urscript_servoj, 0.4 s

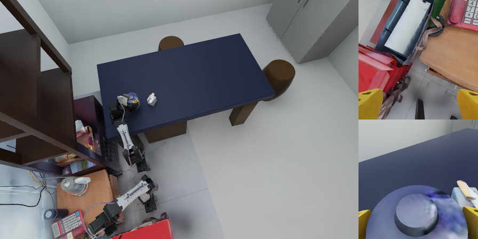R joints -81 66 63 -13 48 12, -72 -505 368, -63 -75 -19, -76 65 -1, 88. L joints 25 70 92 -82 0 0, 232 258 319, 46 21 -86, 43 -90 0, 70. Camera -202 286 1568, -12 -40 -91, -96 29 0
servoj([-1.4201, 1.1538, 1.1063, -0.2320, 0.8307, 0.2146]) # right
rq_move(15) # right
servoj([0.4377, 1.2187, 1.6026, -1.4228, 0.0030, -0.0034]) # left
rq_move(64) # left

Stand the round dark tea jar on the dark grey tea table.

servoj([-1.4213, 1.1606, 1.1136, -0.2423, 0.8300, 0.2161]) # right
rq_move(0) # right
rq_move(62) # left
